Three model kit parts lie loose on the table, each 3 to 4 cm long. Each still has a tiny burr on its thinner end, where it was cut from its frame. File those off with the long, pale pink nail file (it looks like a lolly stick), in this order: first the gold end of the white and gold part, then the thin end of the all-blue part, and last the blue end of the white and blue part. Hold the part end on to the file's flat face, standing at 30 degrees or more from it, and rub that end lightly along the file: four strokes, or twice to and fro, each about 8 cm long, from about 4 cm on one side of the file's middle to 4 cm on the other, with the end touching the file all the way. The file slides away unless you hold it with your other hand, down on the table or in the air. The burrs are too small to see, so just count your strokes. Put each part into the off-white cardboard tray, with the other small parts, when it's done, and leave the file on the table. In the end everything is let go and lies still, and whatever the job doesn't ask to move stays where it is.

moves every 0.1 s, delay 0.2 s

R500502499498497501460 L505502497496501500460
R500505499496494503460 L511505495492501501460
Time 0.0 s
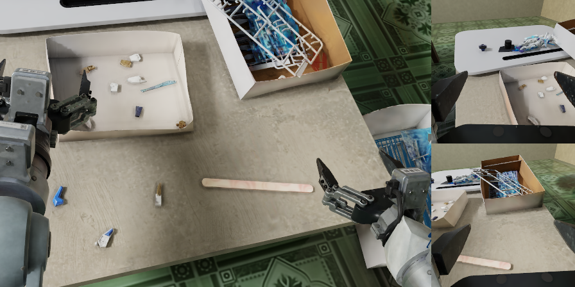C556 R586686369475530592597501526101e636656214 L478680386502525597600498499101e482677224

R502508499493490504460 L519503493488502501460e480499509
R502511499491487505462 L525505490485502501468e464497516
R505510500491487505474 L527503489484504503479
R505511500491487505486 L530504489483504502490
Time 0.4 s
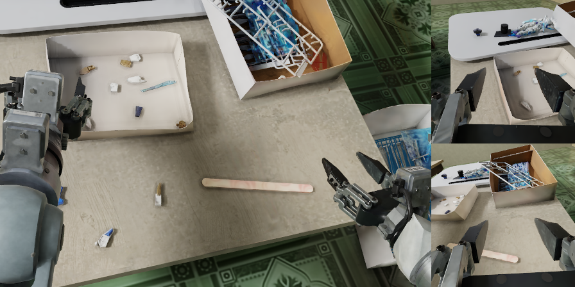C556 R585688367462535586593510536055e642655217 L483684383502540592600498499056e476676227

R505511500490486505500 L529512485480507505500e384441570
R505512500490486506500 L534517481479509506500e411440575
R505512501491487506500 L530517483483513507500e436444563
R505513500490487505500e531486535 L529512489489517506500e458453548
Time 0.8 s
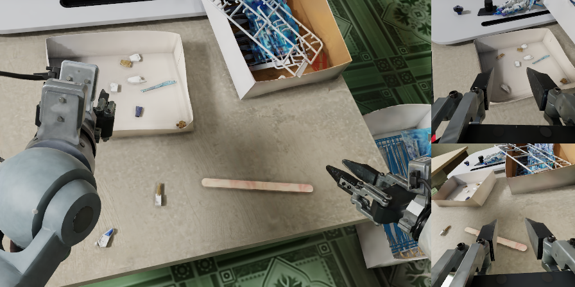C556 R584692366442542570581525553035e653652227 L494687379507558581600497494041e444664243

R505513500490487505500e532483540 L524510495494518503500
R504514499490486505500 L522509497498518502500
R504515498490486506500 L518511496499517502500
R505514500490487506500 L519511495499518502500e485473516
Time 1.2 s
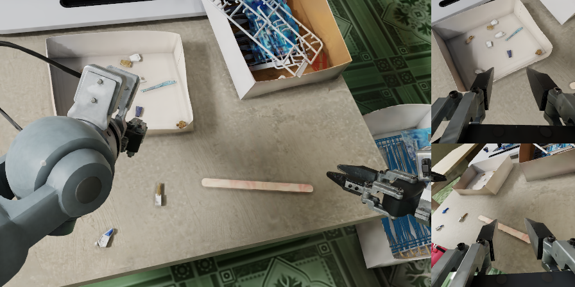C556 R585696365426544550566540563035e664647242 L507691375522570568595500470041e426647261

R505515500489487506500e515489546 L517511497499518502500e486472518
R504514500489487506500e511489549 L516510498499518502500
R505515500490487505500 L517510497499517501500
R504514500490487505500 L517510498499517501500
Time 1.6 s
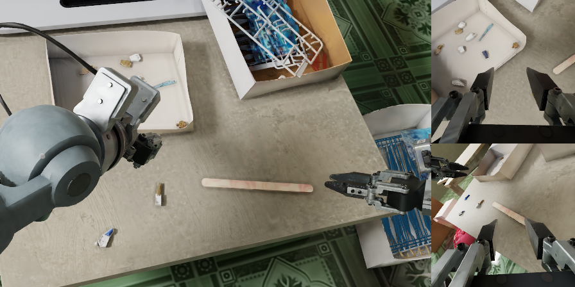C556 R585700364413541527547555568035e670645259 L516695373538571559584501445041e421637267

R504513501490487506500 L518511498499517501500e498481524
R503512502490487506500 L519510499500517501500e499480528
R503511503492490504500e491498543 L518511498500518502500
R503508504494493503500e494494536 L519511497499518501500
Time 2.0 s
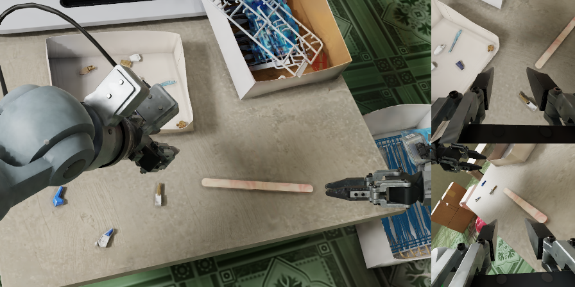C556 R585705362407535502527568568035e668646276 L524699371551572547567501426041e420632275

R504507501496496501500 L520510498499518501500
R502504502 L518510499500518501500
L519510499500518501500e512490530
Re507488505 L516510499499516501500e513490529
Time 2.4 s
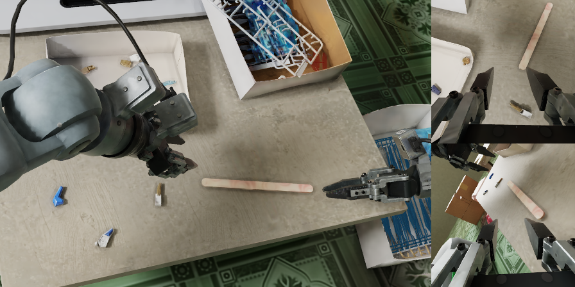C556 R586707363406531491519574564035e665645288 L533703369561573530544501410041e423629285

Re508486507 L509507501500510501500
R502502499 L507506501500507501500
L509506498499508501500
L510504499500508500500
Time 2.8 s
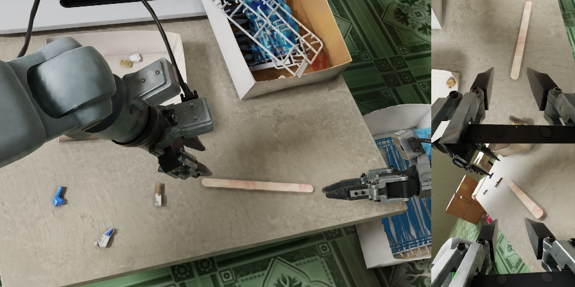C556 R586708363406532491519574564035e666642290 L539706368565574517525500403041e427626294

Re506489505 L506504501500507501500
Re507487506 L504504501500505501500
R502502499 L506502501500505500500
L505503499500505500500
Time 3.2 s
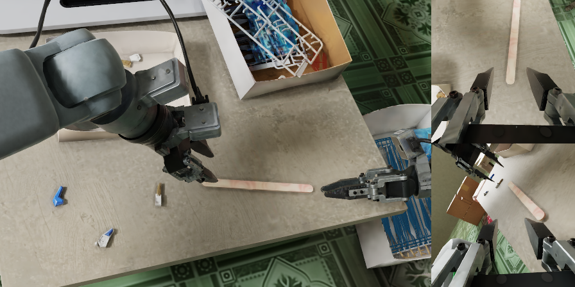C556 R586707363405531491518575564035e667641291 L543708367566574510515500401041e431626299

L506503500500505500500
L505503500500504500500
Re504491504 L502502501
Re504492504
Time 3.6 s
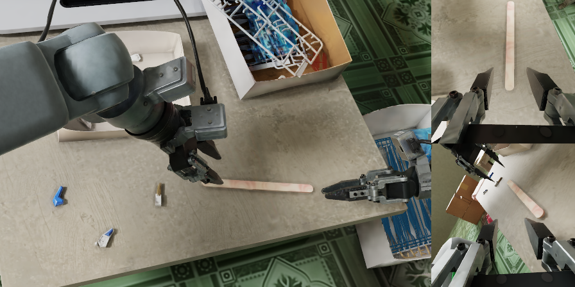C556 R586708362406531491518575564035e667640292 L545708367567574505508500400041e433626302

hold
hold
hold
hold
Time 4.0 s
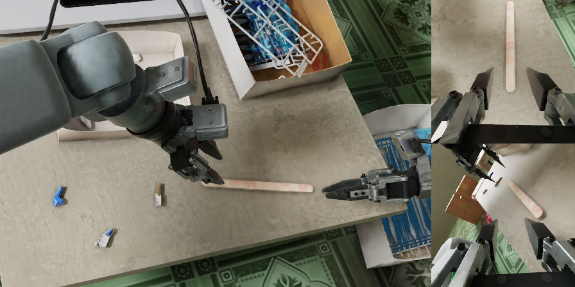C556 R586708362406532491519574564035e668638293 L545709367567574504507500400041e434626303

hold
hold
hold
hold
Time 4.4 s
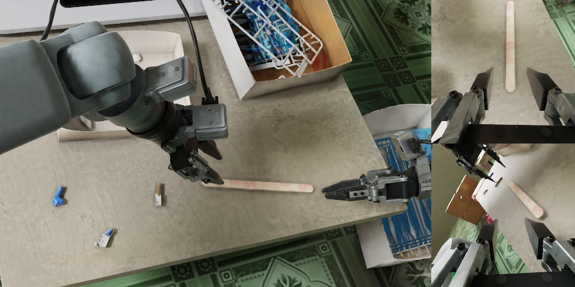C556 R586708362405531491518575564035e668638293 L545709367567574504507500400041e434626303

hold
L501508499500501500491
L501514498500501500491
L501516497499500501494
L500512498
L501509500
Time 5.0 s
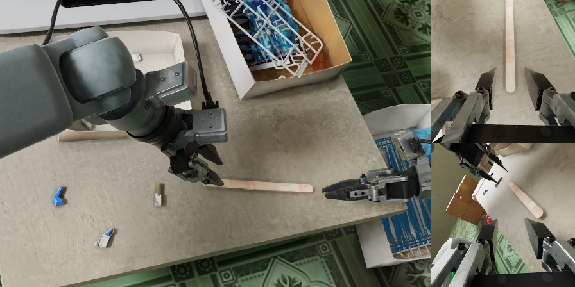C556 R586708362405531491519574564035e668638293 L546712367567574504505500400033e435627303

L500509500
L501509499
L501508499
L501507499
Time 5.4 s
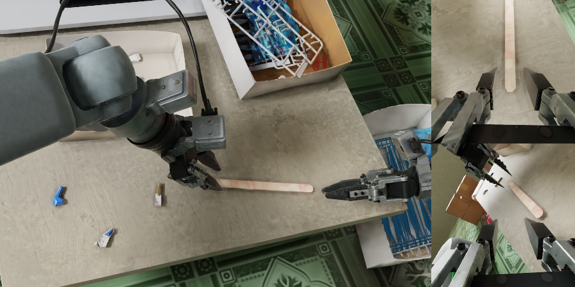C556 R586708362405531491519574564035e668638293 L546715367566575504506500400033e436628304

L500506500
L500505500
L499503500500500500467
L499502500500500500467
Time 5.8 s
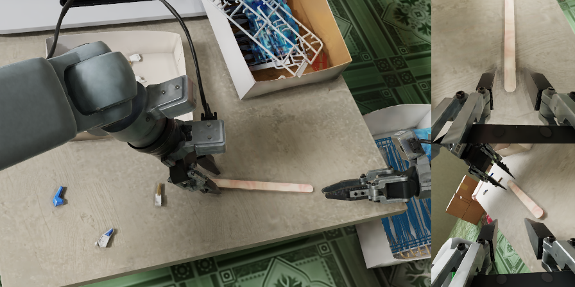C556 R586708362405531491519574564035e668638293 L547718367566575504506500400033e437629304

L499502499500500500479
L500502499500500500489
L500502499500500500489
L499502499500500500488
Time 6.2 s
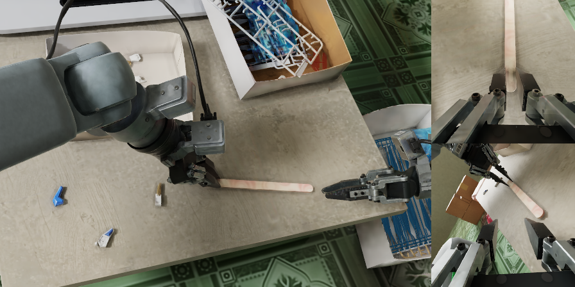C556 R586708362405531491519574564035e668638293 L547718367567574504505500400013e437629304

L499502499
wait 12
L495495500502501500505
L491489501504502500500
L492487505510504499500
L499485509516507497500
Re503493503 L501487508517508497500
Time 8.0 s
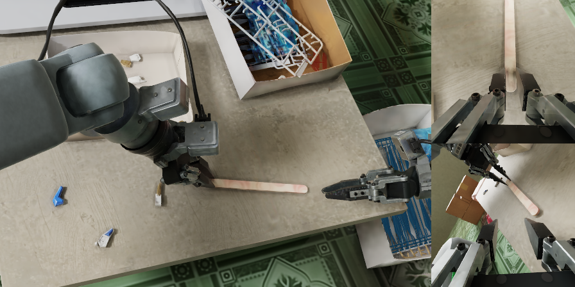C556 R586708362405531491519574564035e668638293 L544717367566574506503505400013e435629302

Re503492504 L500489507517508497500
L499489507517508497500
L499490506516508497500
L499489508516508497500
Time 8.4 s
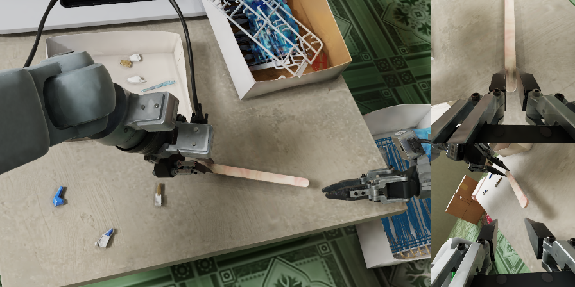C556 R586708363406532491519574564035e668636294 L543713371570570516493530405013e431627299

L499489508517508497500
L499490508517507497500e495504490
L499490506516507497500e496505490
R492498504e501495506 L500490506513506497500
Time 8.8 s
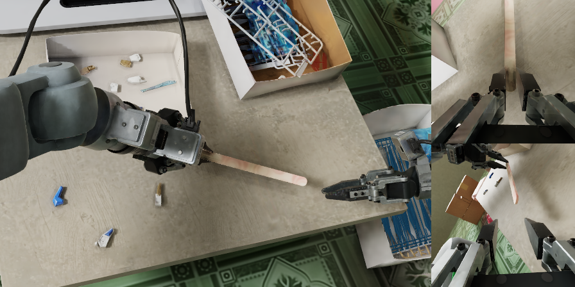C556 R586708362405531491518575564035e668636294 L541710374574562524484552416013e428627295

R484497506e499496508 L499491507510504498500
R487498503 L499494506505502499500
R488499502 L500496503
R487499503 L500496502
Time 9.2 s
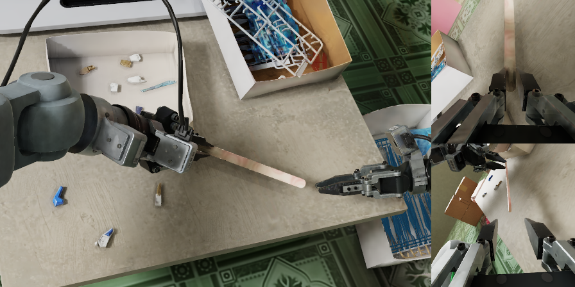C556 R582707364406532491519574564035e668635296 L541708376578556528479566428013e427628293

R486498504 L501495502
R489498503 L501495502
R491499502 L501495502
R491499502 L501496502
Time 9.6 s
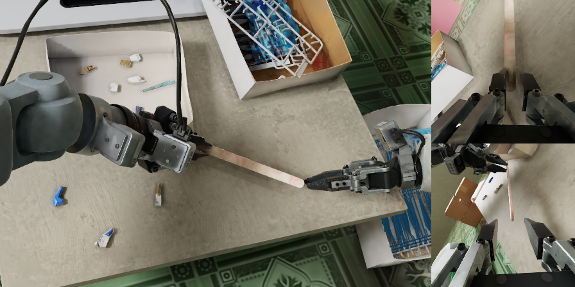C556 R578707365406532491519574564035e667636297 L541708376578556528479566428013e427628293

R491499502e499497505 L501497501
R491499502e500496506
R493500501
R497500500500500500495
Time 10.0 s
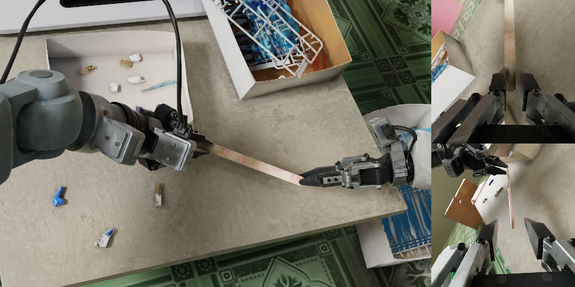C556 R575707366405531491519574564035e666636299 L541708376578556529479566428013e427628293

R498500500500500500495
R499500499500500500490
R499500499500500500490
R499500499500500500490
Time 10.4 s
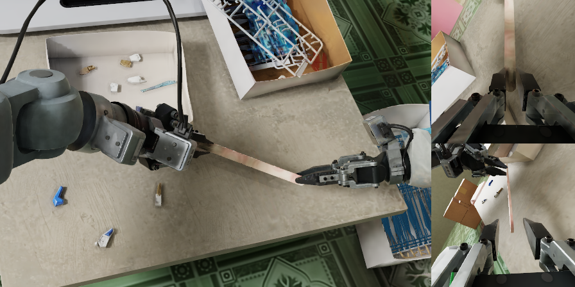C556 R574707367406532491519574564031e666636299 L541707376578555529479566428013e427628293

R500501500500500500490
R500500500500500500490
R500500500500500500490
R500500500500500500492
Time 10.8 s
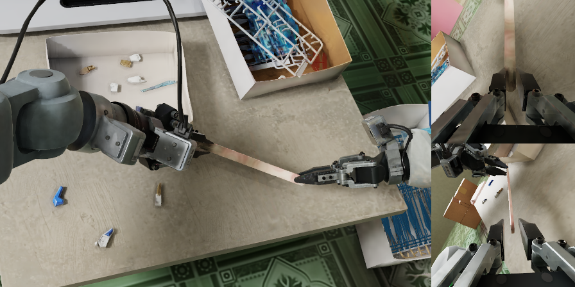C556 R573707367406532491519574564018e666636299 L541707376578555529479566428013e427628293

R500500500500500500494
R500500500500500500495
R500500500500500500495
hold
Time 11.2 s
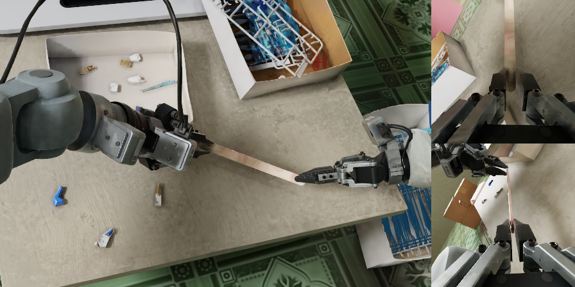C556 R574707367406532491519574564005e666636299 L541707376578555528479566428013e427628293

hold
hold
hold
R500500500500500500505
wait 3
L500500500500500500523
L500500500500500500523
L500500500500500500517
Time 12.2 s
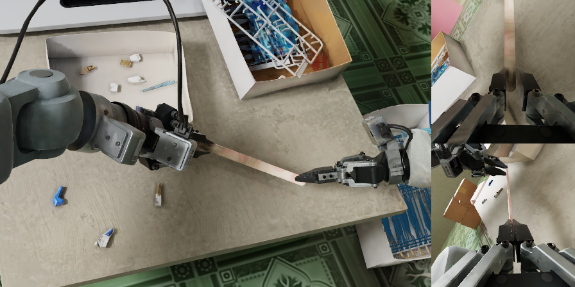C556 R574707367406532491519574564003e666636299 L541707376578555528479566428015e427628293

L500500500500500500505
hold
hold
hold
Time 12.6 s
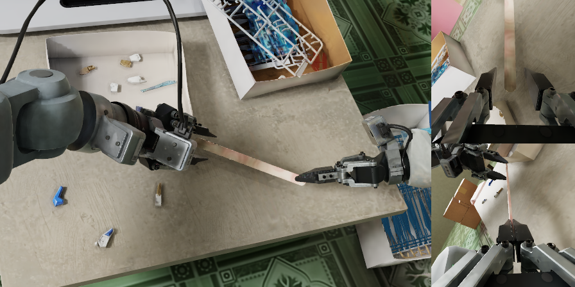C556 R574707367406532491519574564003e666636299 L541707376578555528479566428034e427628292

L489495499
L479490497
L480492495498492497500
L491496492496487494500
R500501499504500499500 L498502486495486493500
R500502499507500498500 L499501488495485492500
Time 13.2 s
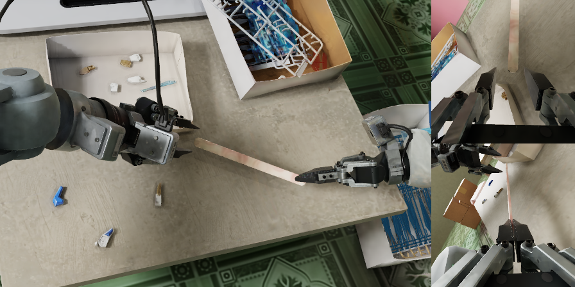C556 R574707367406532491519574564003e666636299 L534704376577554534487566426034e423626287

R500503499511500496500 L500501488495485492500
R499503499514500495500 L500502488495486493500
R498502498514499495500 L500502488494486493500
R498502497514499495500 L499501489494485492500
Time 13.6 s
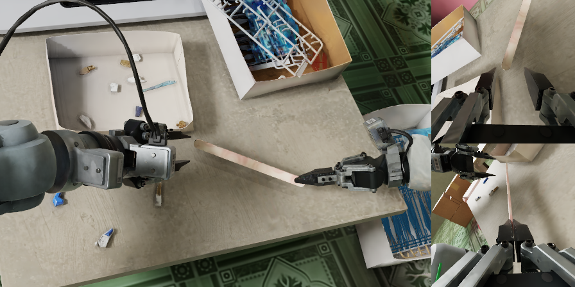C556 R574708367407537496522564573003e668634297 L532705373573549548511561421034e420628279

R498502498515499496500 L499501489495485492500e498511480
R499503498515499496500 L499502488495485493500e499512480
R498503498514499495500 L499502489495485492500
R498502498514500495500 L499501489495485492500
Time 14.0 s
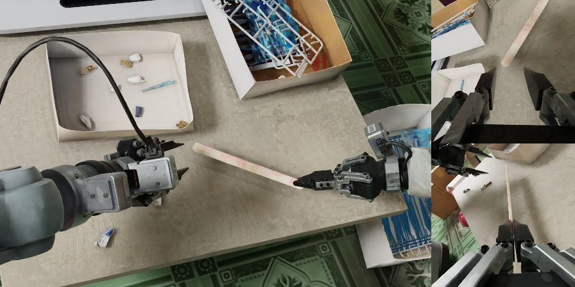C556 R574710367410543504525546585003e672631293 L530706370566545560535553422034e419631272

R498501498514500496500 L498503489494485493500
R498503497514499495500 L500502488494486492500
R498503498514499495500 L500501489495486492500
R498502497514499496500 L500502489495485492500
